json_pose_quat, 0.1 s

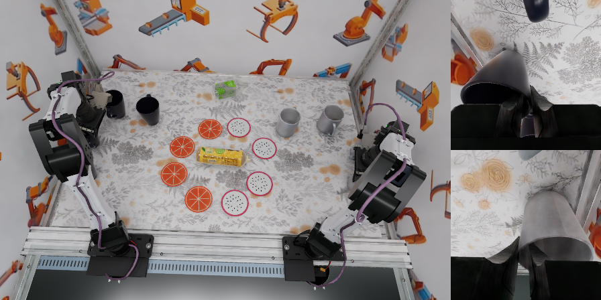R 232 -476 71, 16 1 -99, -11 -99 -3, 10. L 375 466 76, 17 2 -98, -28 -96 -7, 11. Camera -168 -2 953, 49 -2 -87, 2 -100 3
{"right": {"position": [0.232, -0.476, 0.071], "rotation": [0.011, -0.995, 0.057, -0.079], "gripper": 0.010}, "left": {"position": [0.375, 0.466, 0.076], "rotation": [0.024, -0.986, 0.143, -0.085], "gripper": 0.011}}

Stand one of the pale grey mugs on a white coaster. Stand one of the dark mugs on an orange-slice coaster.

{"right": {"position": [0.235, -0.473, 0.097], "rotation": [-0.012, -0.992, 0.049, -0.113], "gripper": 0.000}, "left": {"position": [0.375, 0.462, 0.103], "rotation": [0.037, -0.982, 0.147, -0.112], "gripper": 0.000}}
